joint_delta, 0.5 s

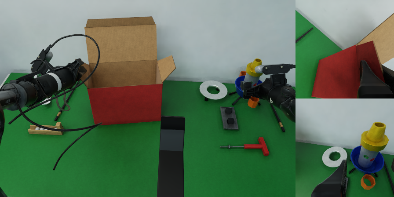R joints -8 105 -55 -43 -25 32, 495 -317 152, 89 15 -43, 18 -98 2, 84. L joints 5 92 -51 62 -26 -107, 461 251 211, 86 -32 -38, 10 -64 76, 11. Camera -196 11 752, 71 3 -70, 5 -100 0

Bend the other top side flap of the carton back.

R469528478453485539501 L521520512512439475499
